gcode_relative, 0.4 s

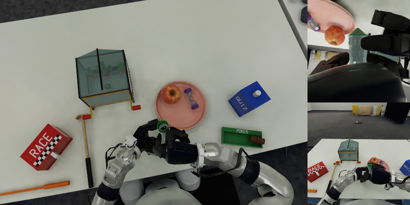R 268 -45 131, 82 19 -53, -27 96 -7, 32, tips -20 63 131, -21 102 125, -47 35 52. L 261 -49 101, -16 -96 23, 92 -23 -31, 46, tips 22 56 133, 19 106 132, 49 36 55. Camera 181 6 755, 30 -5 -95, -18 -98 0

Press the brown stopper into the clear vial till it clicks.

T1 G91 G1 X0.0 Y0.0 Z0.0 A0.0 B0.0 C0.0 S0.0
T2 G91 G1 X-0.3 Y-0.1 Z-0.3 A-0.1 B0.3 C0.1 S4.1
T2 M100 (thumb) -0.7 8.0 -1.3
T2 M100 (index) -1.5 -5.5 -1.2
